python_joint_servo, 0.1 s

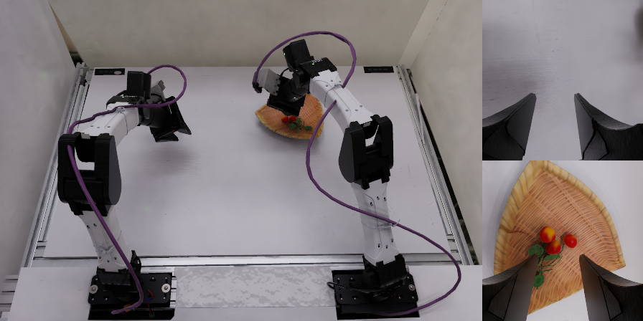R joints 19 137 128 -54 -12 -57, 522 -113 100, 35 34 -88, 93 -23 28, 48. L joints -3 110 79 -30 24 -23, 429 206 90, 43 -42 -80, 11 -85 51, 47. Camera -183 24 963, 51 0 -86, 0 -100 -1
right.servo_j([0.329, 2.386, 2.227, -0.945, -0.204, -0.991])
right.gripper.move(0.048)
left.servo_j([-0.058, 1.918, 1.381, -0.519, 0.418, -0.393])
left.gripper.move(0.047)

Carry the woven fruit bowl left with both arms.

right.servo_j([0.291, 2.379, 2.252, -0.979, -0.254, -0.880])
right.gripper.move(0.049)
left.servo_j([-0.096, 1.989, 1.442, -0.401, 0.525, -0.492])
left.gripper.move(0.046)
